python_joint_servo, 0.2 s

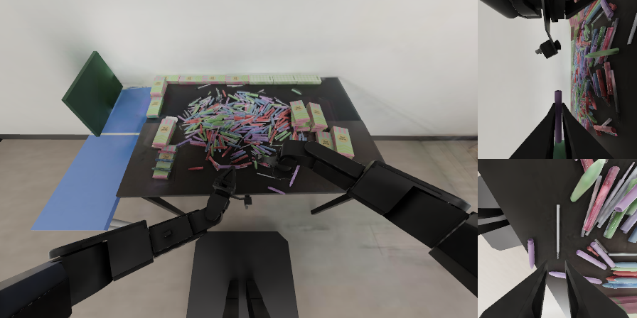R joints -31 29 59 -83 -36 30 78, 475 -139 50, 0 1 -100, 96 -27 0, 27. L joints 10 -26 -70 81 -74 31 -43, 462 46 120, 93 -35 8, 8 0 -100, 10. Torso joints 20. Base. Camera 217 25 626, 50 0 -87, 0 -100 0
right.servo_j([-0.543, 0.498, 1.030, -1.441, -0.625, 0.515, 1.354])
right.gripper.move(0.027)
left.servo_j([0.174, -0.449, -1.229, 1.414, -1.297, 0.540, -0.755])
left.gripper.move(0.010)
torso.move(0.020)
base.move(0.000, 0.000, 0.000)

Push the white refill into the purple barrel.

right.servo_j([-0.544, 0.496, 1.038, -1.410, -0.613, 0.515, 1.325])
left.gripper.move(0.003)
